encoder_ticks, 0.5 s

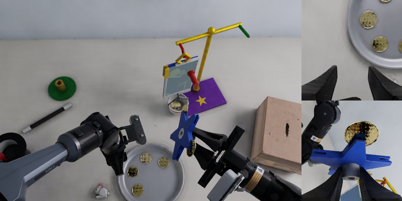R joints 22 55 -16 -44 -43 -14, 210 -82 298, 59 81 1, 53 -39 75, 24. L joints -40 97 -55 2 47 32, 245 109 91, 11 -3 -99, -94 -31 -9, 45. Camera 2 -2 862, 47 2 -88, 2 -100 -1
2296,2673,1863,1552,1563,1894,24,1597,3151,1424,2068,2583,2407,45

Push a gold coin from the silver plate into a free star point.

2259,2611,1921,1549,1475,1983,12,1492,3245,1413,2025,2569,2360,46
